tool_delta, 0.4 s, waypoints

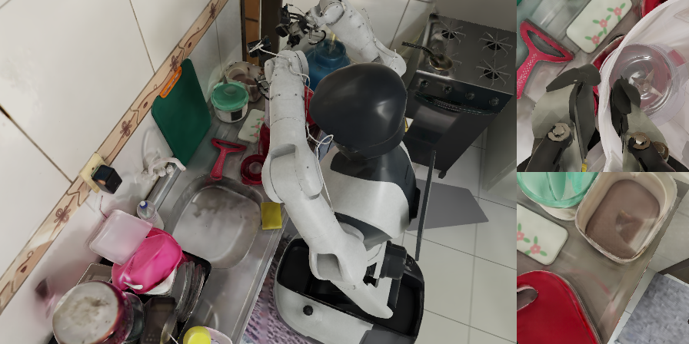R 88 983 1188, -79 60 -11, -12 2 99, 120. L 35 860 848, -18 79 59, 93 -5 35, 7. Camera 1270, 1 86 51, 100 -1 0

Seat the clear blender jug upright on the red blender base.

L487500525504500496493
